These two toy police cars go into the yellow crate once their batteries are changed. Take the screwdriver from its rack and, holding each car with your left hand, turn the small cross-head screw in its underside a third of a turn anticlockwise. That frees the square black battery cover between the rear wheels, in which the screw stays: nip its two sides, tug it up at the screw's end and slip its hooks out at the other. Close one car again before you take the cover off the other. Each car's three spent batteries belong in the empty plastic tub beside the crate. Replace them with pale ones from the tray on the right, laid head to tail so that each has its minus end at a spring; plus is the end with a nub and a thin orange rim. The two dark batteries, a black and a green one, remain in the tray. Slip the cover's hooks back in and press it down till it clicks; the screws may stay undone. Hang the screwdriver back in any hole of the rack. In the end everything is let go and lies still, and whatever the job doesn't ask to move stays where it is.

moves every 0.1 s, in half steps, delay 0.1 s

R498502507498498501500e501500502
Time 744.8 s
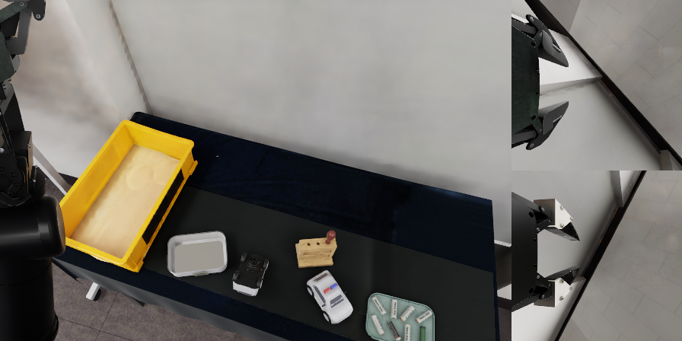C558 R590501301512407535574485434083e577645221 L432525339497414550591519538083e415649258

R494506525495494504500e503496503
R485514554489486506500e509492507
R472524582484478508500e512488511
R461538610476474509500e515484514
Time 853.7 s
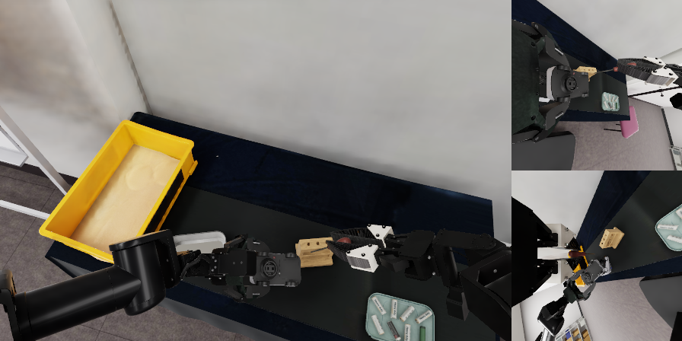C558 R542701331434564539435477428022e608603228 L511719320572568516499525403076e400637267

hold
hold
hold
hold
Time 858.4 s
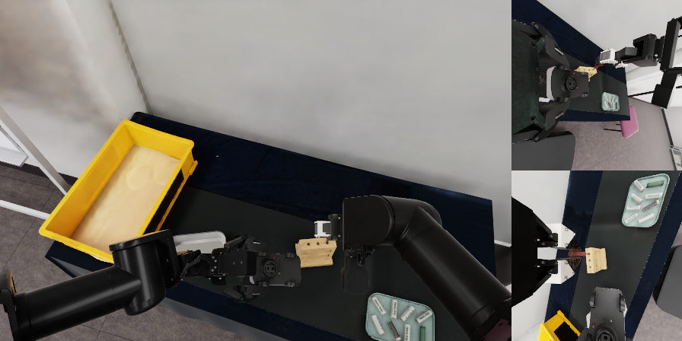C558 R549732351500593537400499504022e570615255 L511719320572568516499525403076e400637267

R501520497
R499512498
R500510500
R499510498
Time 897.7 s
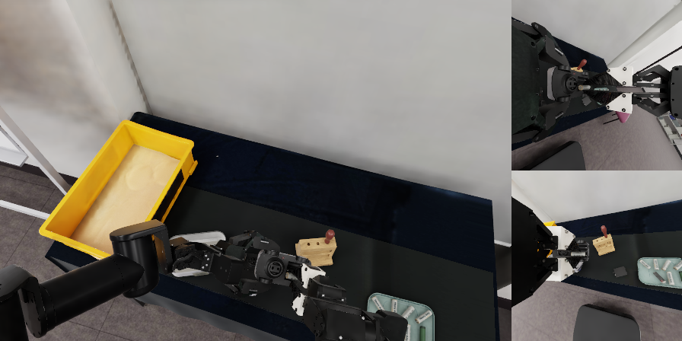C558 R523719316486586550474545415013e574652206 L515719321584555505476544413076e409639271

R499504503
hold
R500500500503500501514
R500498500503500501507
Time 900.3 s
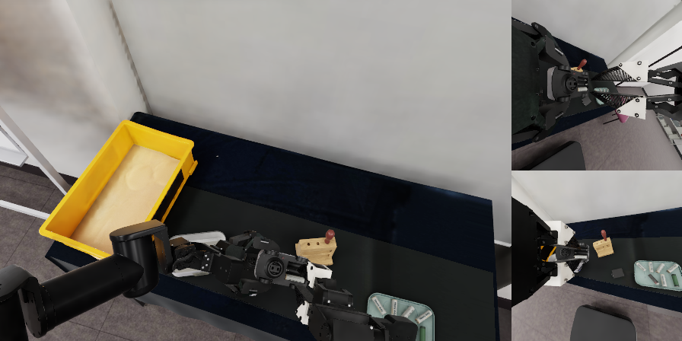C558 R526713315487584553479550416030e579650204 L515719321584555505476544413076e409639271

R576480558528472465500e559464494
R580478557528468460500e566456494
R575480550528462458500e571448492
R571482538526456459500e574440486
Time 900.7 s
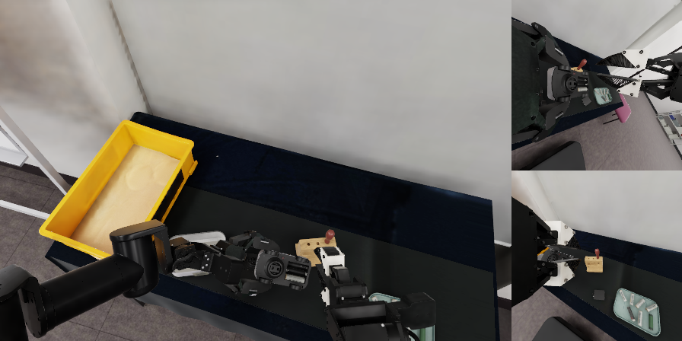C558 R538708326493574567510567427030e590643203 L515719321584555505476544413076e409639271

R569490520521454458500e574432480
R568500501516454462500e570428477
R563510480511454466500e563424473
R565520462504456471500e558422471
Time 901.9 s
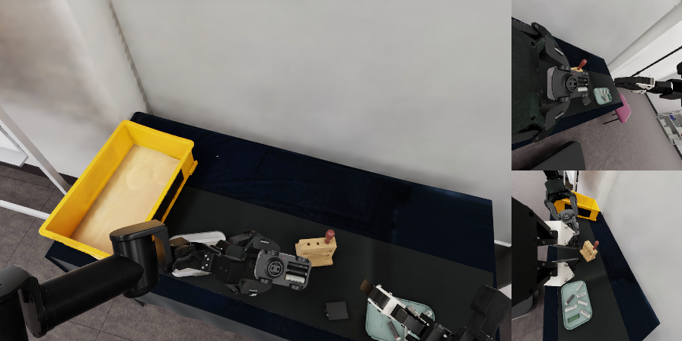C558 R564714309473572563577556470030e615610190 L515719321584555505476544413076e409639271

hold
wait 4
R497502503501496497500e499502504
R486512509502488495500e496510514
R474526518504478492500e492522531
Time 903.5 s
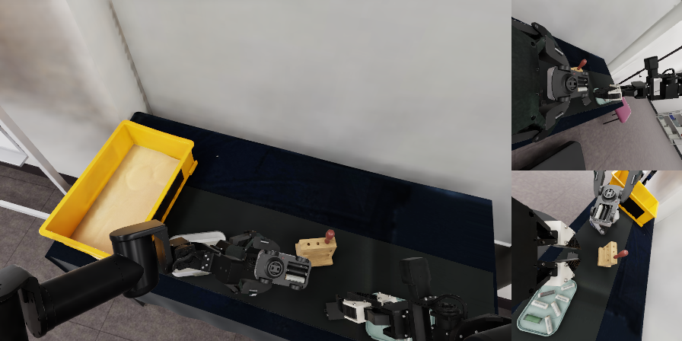C558 R556746308463586536592528528030e604622217 L515719321584555505476544413076e409639271

R595552504481466458500e451496588
R603530508481474460500e455490576
R598508514485482465500e459488563
R580496516488488472500e468488547
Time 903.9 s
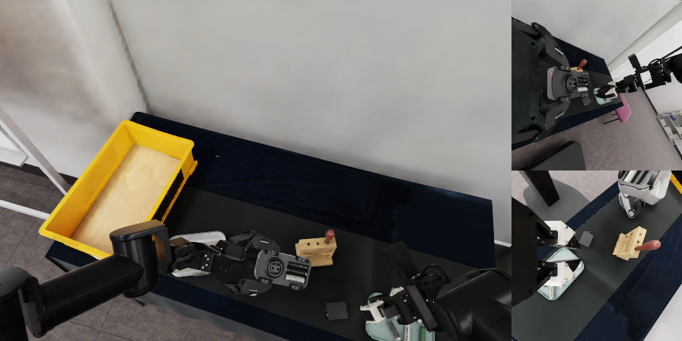C558 R575757307483597517588507546030e596622232 L515719321584555505476544413076e409639271

R551492512494494483500e480492528
R520494508497498492500e491496512
R507498502
hold
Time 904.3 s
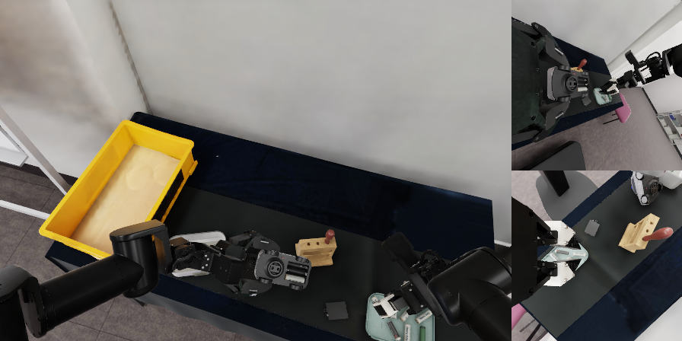C558 R583756308493599512587500550030e592620238 L515719321584555505476544413076e409639271

hold
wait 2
R500510500500506500500
R500520500500512500500
R496528495500514500500
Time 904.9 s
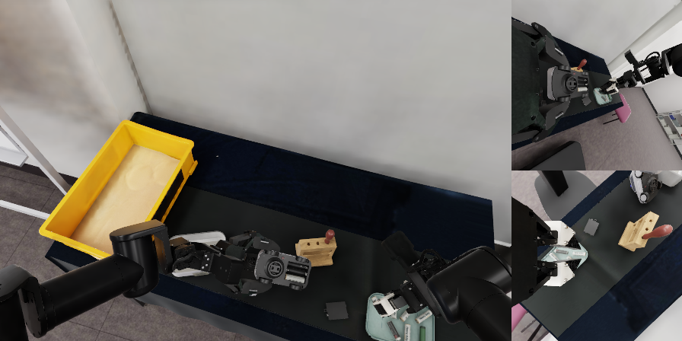C558 R584757309494599512588500547030e591621238 L515719321584555505476544413076e409639271

R495520493500508500500
R498518494
R500518500
R499518498
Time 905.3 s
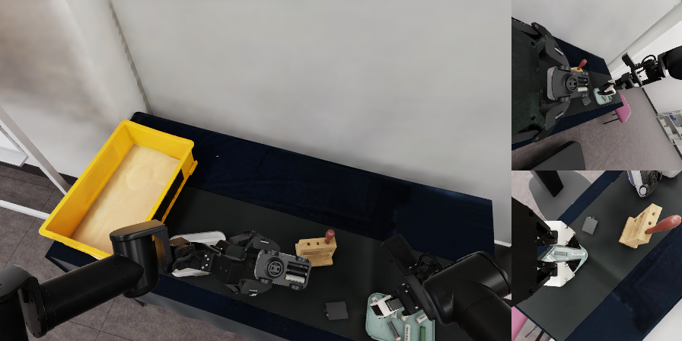C558 R583760309494599513590500543030e589624238 L515719321584555505476544413076e409639271

R498516494
R500514494
R501512496
R501510496
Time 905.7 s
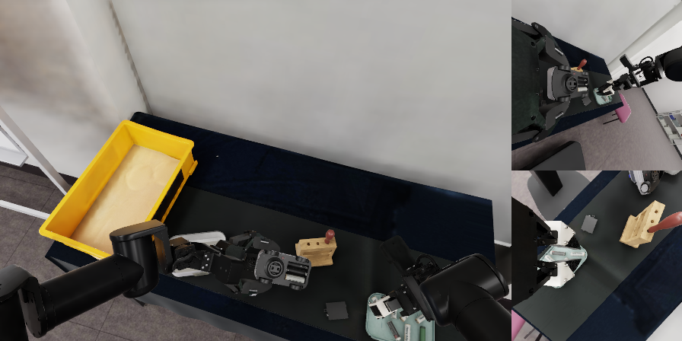C558 R583763309494599513590500543030e587625239 L515719321584555505476544413076e409639271

R499508496500500500471
R499504496500500500471
R501504497500500500478
R499502498500500500489
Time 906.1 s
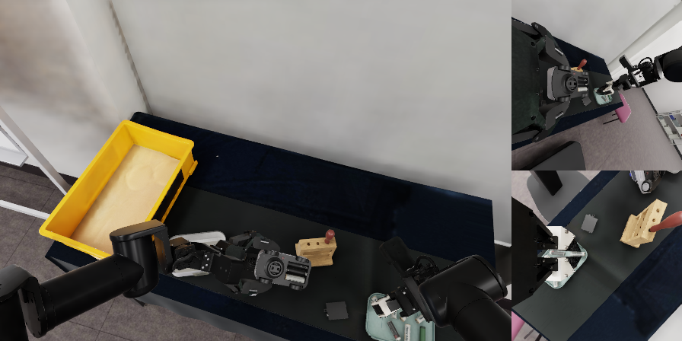C558 R583764309494599513590500543013e586625239 L515719321584555505476544413076e409639271

R499502498500500500489
R499502496500500500489
R499490496
R499478496
R503468503
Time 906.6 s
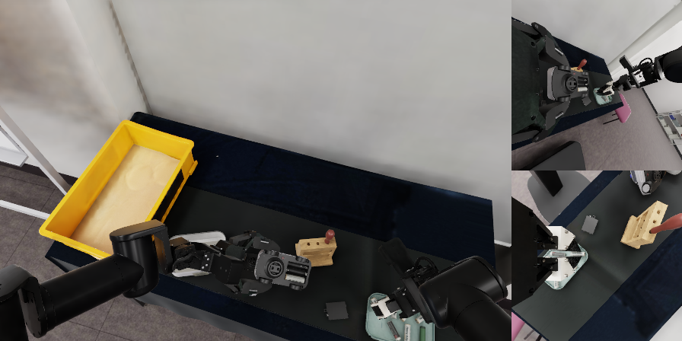C558 R583763307494599512590500543013e587625238 L515719321584555505476544413076e409639271

R504462511
R504474511
R503486509
R502494506
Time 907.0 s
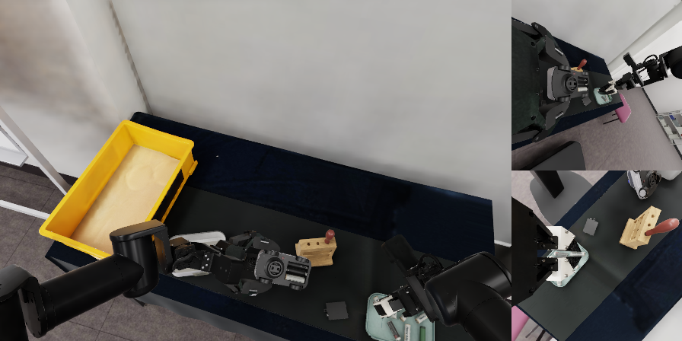C558 R583759308494599512590500543013e591623237 L515719321584555505476544413076e409639271

R502496506
R502496506
R502496506
R502496506
R501496504
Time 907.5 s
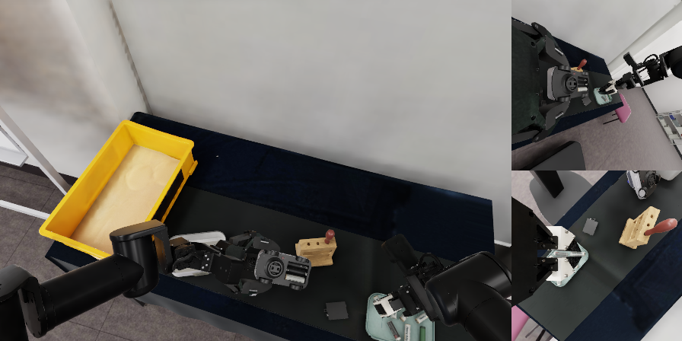C558 R583758308494599513590500543013e591622237 L515719321584555505476544413076e409639271

hold
hold
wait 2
R491502499501502504490e501502497
R470504498504504511490e512504485
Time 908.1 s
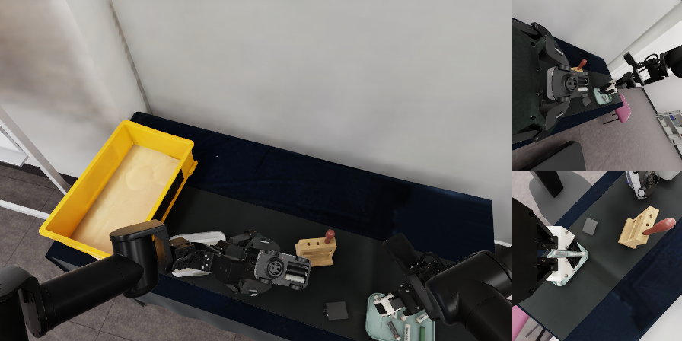C558 R583758308494599513590500543013e591622236 L515719321584555505476544413076e409639271

R441502496509508520490e526508465
R416494492515514529490e539510444
R405478489519522536490e552508424
R410456492522530539490e557502410
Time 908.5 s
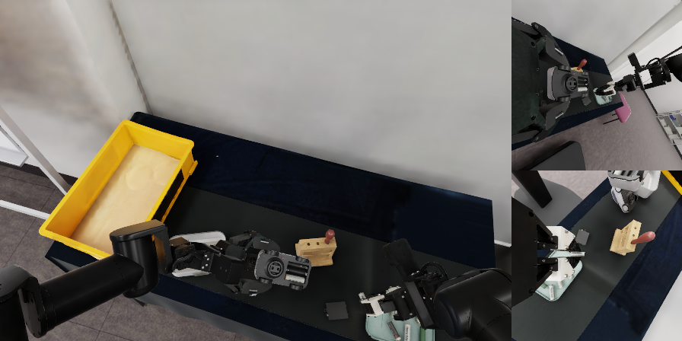C558 R570756310480595523593511535013e596623229 L515719321584555505476544413076e409639271

R427432492522538539490e557494399
R450412492520544538490e555486393
R477400489517548534490e550476391
R504396482511552530490e545464393
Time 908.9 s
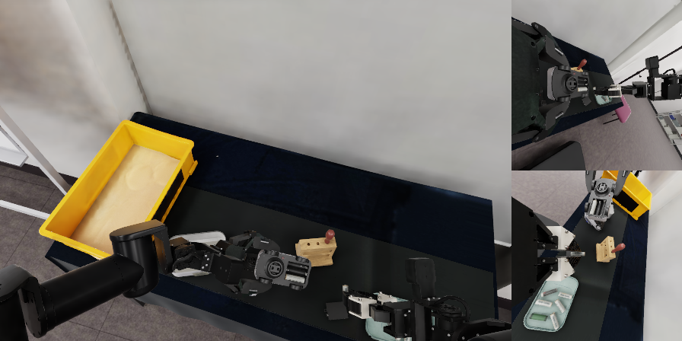C558 R557740311465582546594533511013e607621211 L515719321584555505476544413076e409639271

R521402469503552527490e537456402
R531414461499548522490e530450411
R533430456495542517490e523450426
R530448453492534513490e516454439
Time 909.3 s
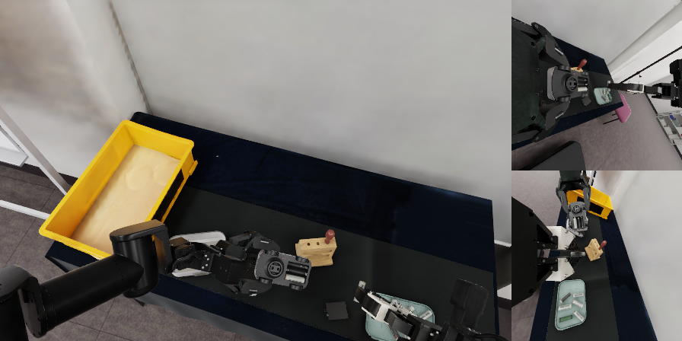C558 R561720307471575560585549479013e614613193 L515719321584555505476544413076e409639271

R521464458493526509490e510464456
R513482472495514504490e506478475
R501496485e502490489
R501500496
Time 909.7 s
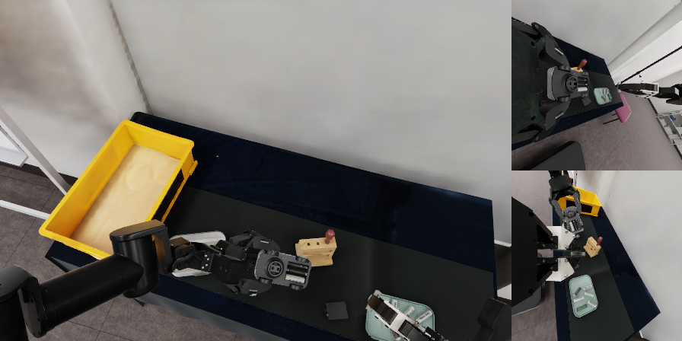C558 R565714301476576561578552465013e616607185 L515719321584555505476544413076e409639271

hold
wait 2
R496500506501504502490e498506501
R489496527503510503490e495520510
R473488556508516506490e488540521
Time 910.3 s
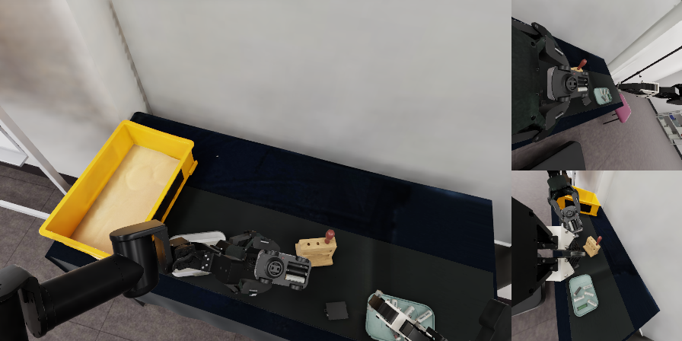C558 R566714302478576561577553463013e616608186 L515719321584555505476544413076e409639271

R458480579510524509490e480558533
R448478586508532516490e470574540
R439476585506538521490e457586545
R438482575501544527490e444592545
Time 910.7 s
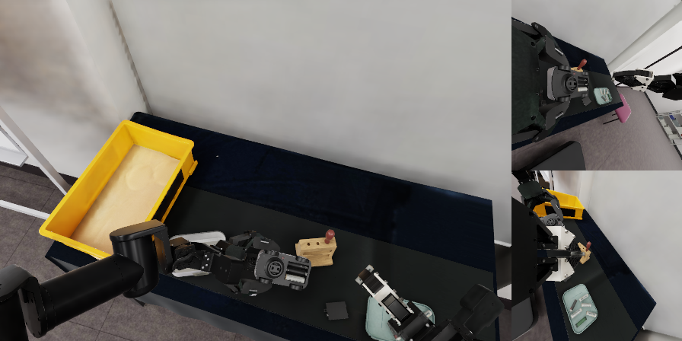C558 R561710317486571569564559451013e611619192 L515719321584555505476544413076e409639271

R433490556495550534490e431596546
R430504529486552537490e421592541
R419514505481550543490e413588537
R408520486476548547490e410578532
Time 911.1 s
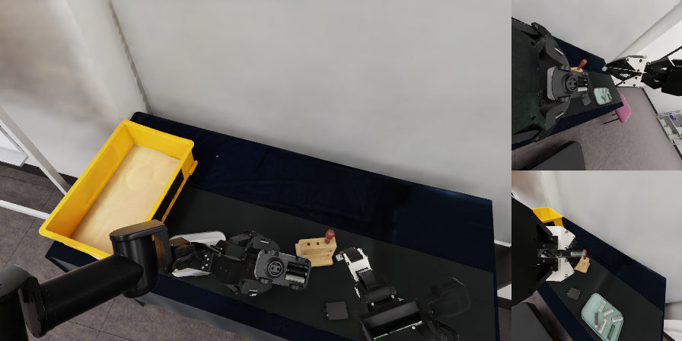C558 R550709326496574568529566430013e598636200 L515719321584555505476544413076e409639271

R404526468472544546490e408568528
R399520462472536542490e414556522
R407516459475530537490e425542516
R424512466481520530490e442528510
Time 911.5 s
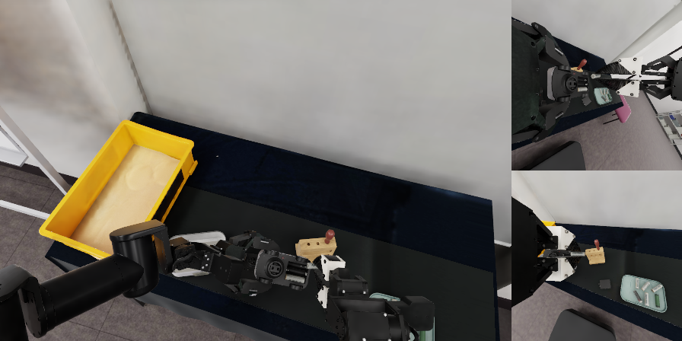C558 R533713319491584554488553416013e582648205 L515719321584555505476544413076e409639271

R450506480488512519490e465516504
R480502492494506508490e484508503
R494500500
hold
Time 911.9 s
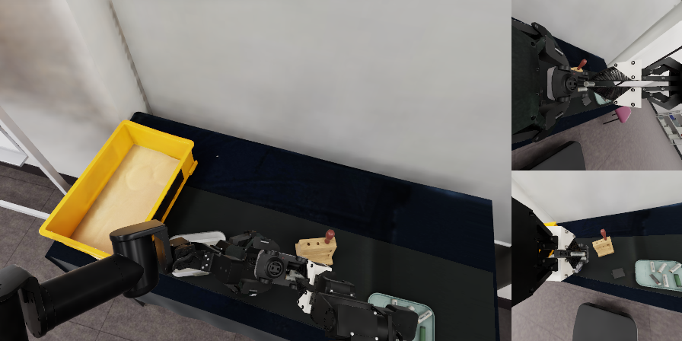C558 R525714316485586548476544414013e576651206 L515719321584555505476544413076e409639271

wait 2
R497508503
R492516507
R488518508
R489512504
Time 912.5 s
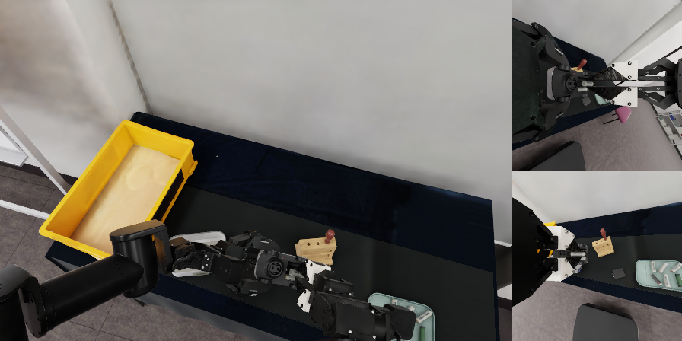C558 R525716317485586549475544414013e575652207 L515719321584555505476544413076e409639271

R492508503
R494508502
R495508504
R495506504
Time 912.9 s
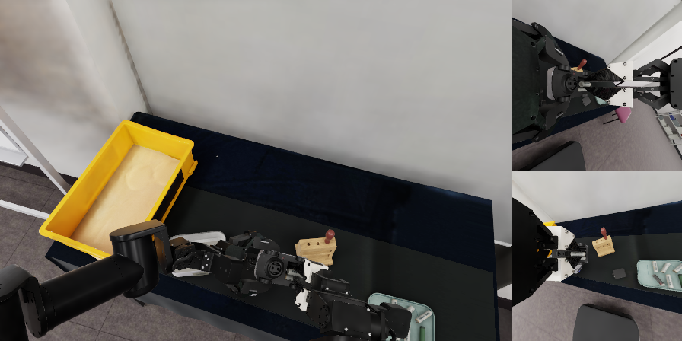C558 R524718318485586549475544414013e574652207 L515719321584555505476544413076e409639271

R494504502
hold
R498500501500500500514
R498500501500500500507
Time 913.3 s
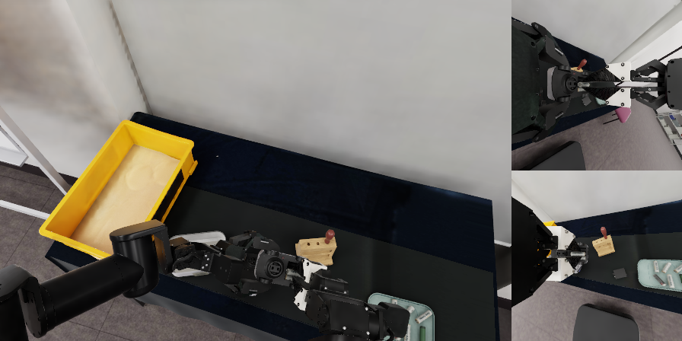C558 R524719318485586548475544414014e573652207 L515719321584555505476544413076e409639271

R498500501500500500505
hold
hold
hold
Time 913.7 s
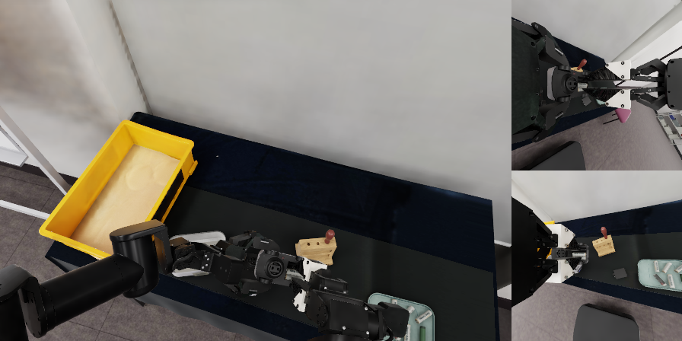C558 R523719318485586548475544414019e573652207 L515719321584555505476544413076e409639271

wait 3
R502490495
R504480488
R503482490
R503482490502498499510
R506480487500498500510
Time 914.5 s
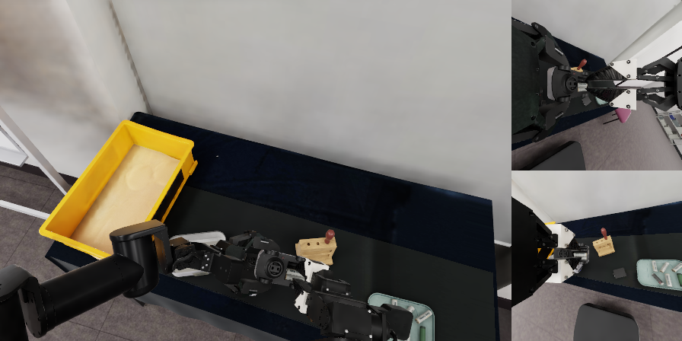C558 R524716316485586549475544414020e574652207 L515719321584555505476544413076e409639271

R505478485500500500509
R506486492
R499494496
R499500498
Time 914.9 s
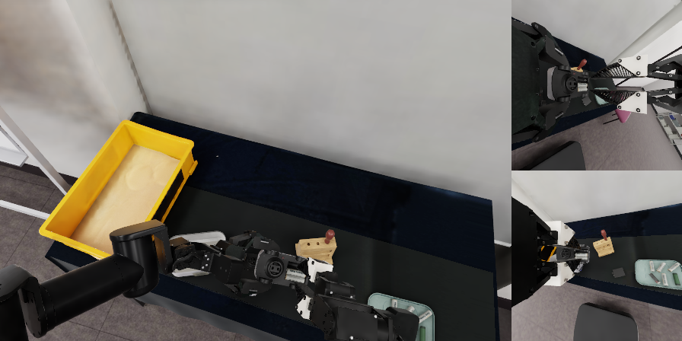C558 R525713315485586549475545414029e576651206 L515719321584555505476544413076e409639271

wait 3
R522508496498492494500e523490498
R568524488495476480500e566464495
R616530480494468470500e598440490
R615522484495474474500e586442491
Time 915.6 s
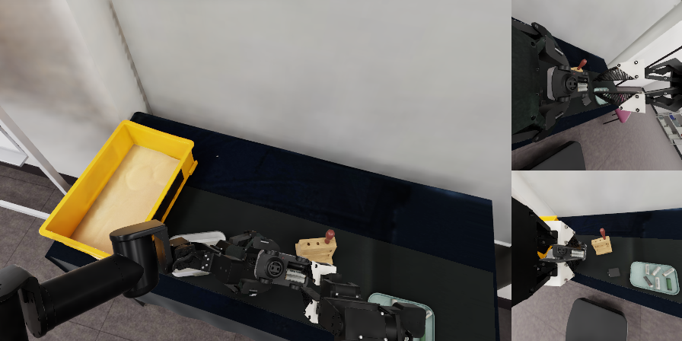C558 R531716312486588545489543411030e582648206 L515719321584555505476544413076e409639271

R568508495499488485500e545468495
R522500501
hold
hold
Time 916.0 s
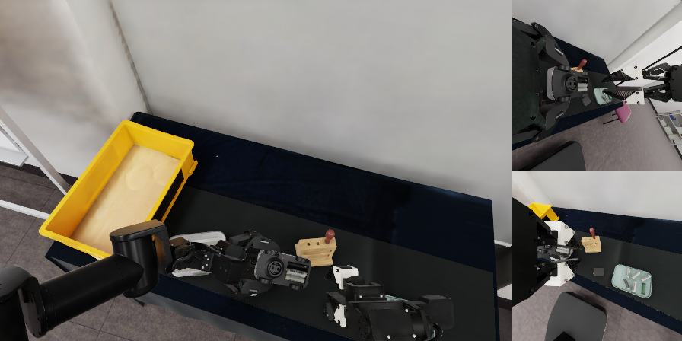C558 R542718311490590542500543410030e592642204 L515719321584555505476544413076e409639271

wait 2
R503502503e499500503
R510512509499496496500e500498506
R523528517499490490500e501496515
R536540523498486484500e502494518
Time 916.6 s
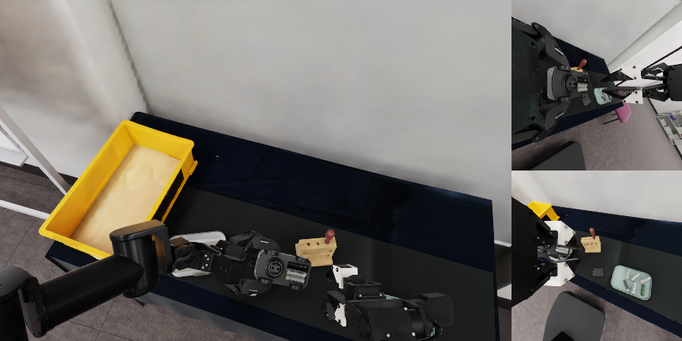C558 R543719312491590542503543410030e592641205 L515719321584555505476544413076e409639271

R547552526497482480500e504492522
R558560526494478479500e505488526
R572566523492476477500e506486530
R585568518490474478500e507484531
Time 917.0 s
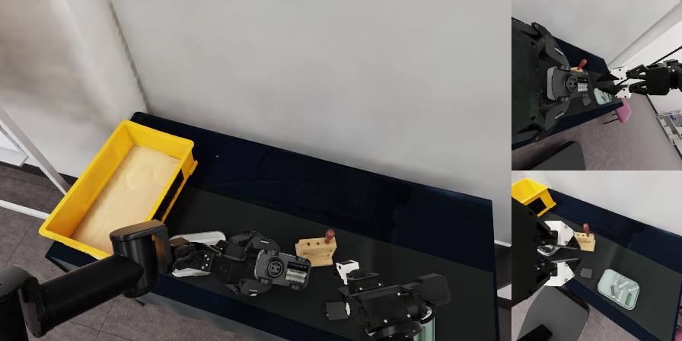C558 R552730316497592539522539410030e593639210 L515719321584555505476544413076e409639271

R593570511488474477500e506482534
R603568502484474478500e506480534
R605564490483476481500e504480535
R610556482481478483500e505478532
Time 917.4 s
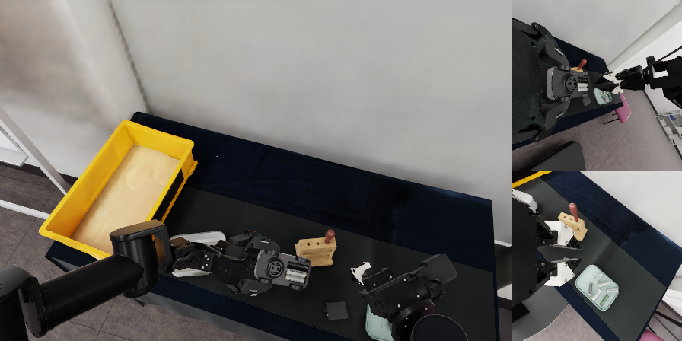C558 R569744317504595530544525414030e594636216 L515719321584555505476544413076e409639271

R608548470480480486500e504478530
R602538466481484488500e506478528
R595528462481486490500e505480526
R581520460483488493500e504482522
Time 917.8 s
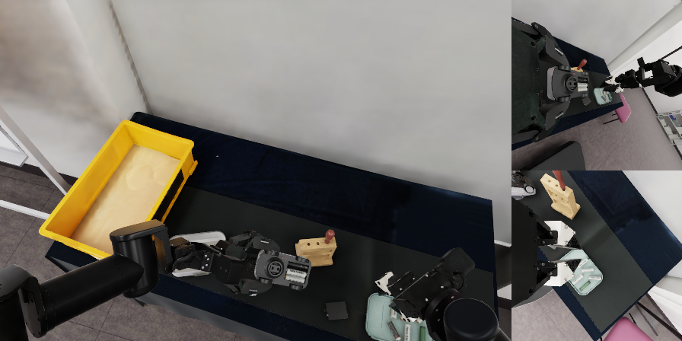C558 R589753310509598518558509419030e595632221 L515719321584555505476544413076e409639271

R566510466486492496500e504484518
R550506474490496497500e503488514
R531502485495498498500e501492508
R513502493e499498504
